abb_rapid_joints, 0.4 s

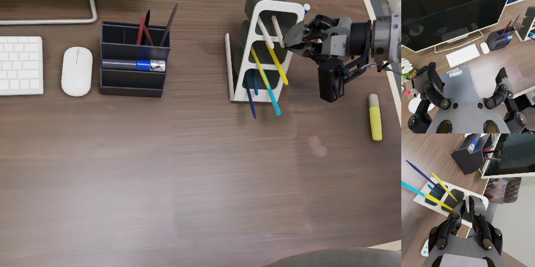R joints 18 -39 -43 -83 -84 -6 -35, 499 -160 203, 27 78 -56, 53 36 77, 8. L joints 101 -53 -145 -121 12 -32 -80, 357 450 368, 77 -29 -57, -37 -93 -3, 121. Camera 155 185 802, 27 -24 -93, -12 -97 22
T_ROB_R: MoveAbsJ [17.6,-39.4,-43.0,-82.6,-83.8,-6.0,-34.6], vmax, fine, tool0;
T_ROB_R: g_MoveTo 7.5;
T_ROB_L: MoveAbsJ [100.8,-52.7,-145.0,-120.9,11.9,-31.8,-80.1], vmax, fine, tool0;
T_ROB_L: g_MoveTo 120.6;

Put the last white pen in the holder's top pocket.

T_ROB_R: MoveAbsJ [14.1,-42.9,-42.4,-76.0,-83.0,-4.6,-37.5], vmax, fine, tool0;
T_ROB_R: g_MoveTo 0.0;
